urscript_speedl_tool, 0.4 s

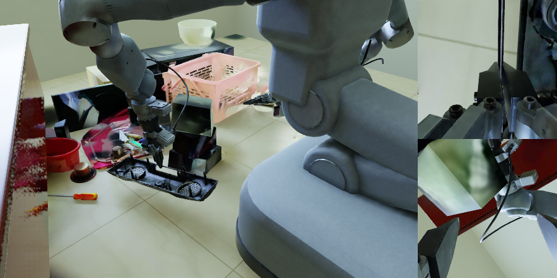R 152 534 1112, -88 -3 -47, 42 -46 -78, 63. L -166 670 901, 14 99 -5, -53 4 -85, 3. Camera 780, 0 53 85, 100 0 0

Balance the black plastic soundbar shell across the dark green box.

speedl(in_tool([-0.043, 0.018, 0.021, -0.03, 0.02, -0.02]), a=5) # right
rq_move(47) # right
speedl(in_tool([0.017, -0.052, -0.079, 0.08, 0.16, -0.33]), a=5) # left
rq_move(255) # left
